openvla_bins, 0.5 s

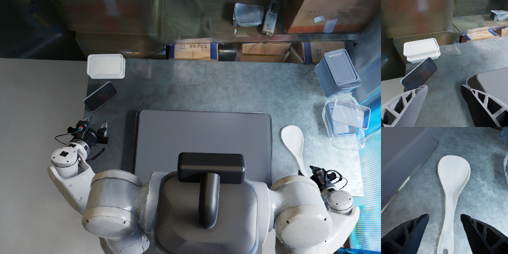R 457 176 1300, -16 -39 91, 93 -36 1, 47. L -346 -21 1230, 22 -58 79, 96 27 -7, 48. Camera 1361, 1 -30 -96

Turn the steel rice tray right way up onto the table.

98 165 106 174 142 72 255 128 128 128 128 128 128 148
